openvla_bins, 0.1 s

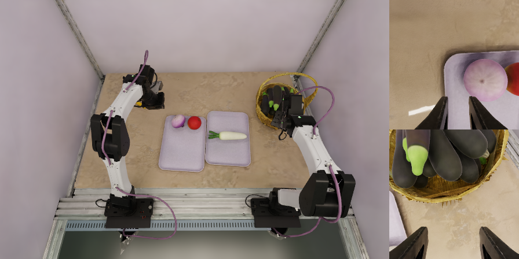R 383 -34 923, 25 -6 97, 89 41 -20, 48. L -160 -107 1008, 28 27 92, 96 -5 -28, 22. Camera 954, -1 -49 -87

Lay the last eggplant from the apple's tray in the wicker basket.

128 128 128 128 128 128 135 128 128 128 128 128 128 61
